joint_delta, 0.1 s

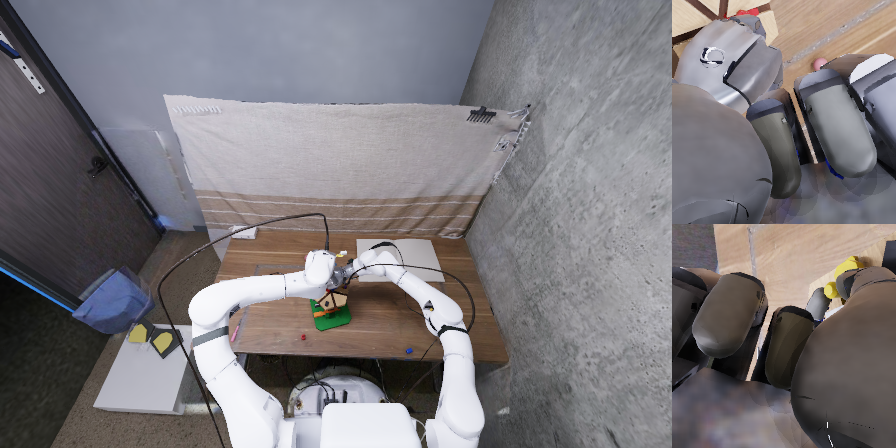R joints 22 -26 -81 -73 -108 41 -39, 619 85 204, 54 18 -82, 28 -96 -2, 7, tips -10 -159 230, -7 -170 229, 4 -138 136, 28 -137 128, 36 -151 114. L joints -67 38 113 -124 -20 67 -39, 531 75 378, -22 6 -97, 95 25 -20, 93, tips -68 118 222, -69 225 220, -24 140 124, -1 144 121, 16 150 113. Camera -42 73 1317, 67 -2 -74, -2 -100 1

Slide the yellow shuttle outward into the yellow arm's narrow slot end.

R503508498514495496495493i500500500m500500500r500500500l500500500 L500500500500500500500502t500500500i500500500
